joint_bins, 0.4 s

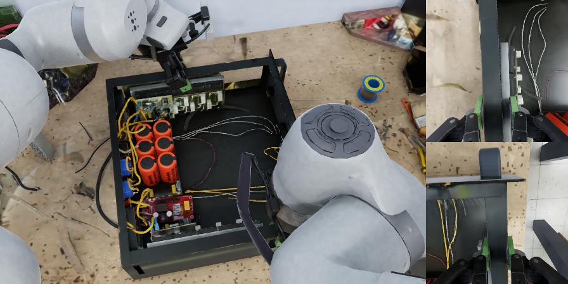R joints 8 -3 22 -151 3 148 118, 373 -121 106, 0 0 -100, -100 0 0, 25. L joints -7 58 -23 -60 0 122 72, 733 -9 105, -1 -34 -94, -100 0 1, 37. Camera 204 30 771, 48 -9 -87, -19 -98 0

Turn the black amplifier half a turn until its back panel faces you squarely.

127 126 127 127 128 127 126 0 129 127 128 126 128 128 129 0
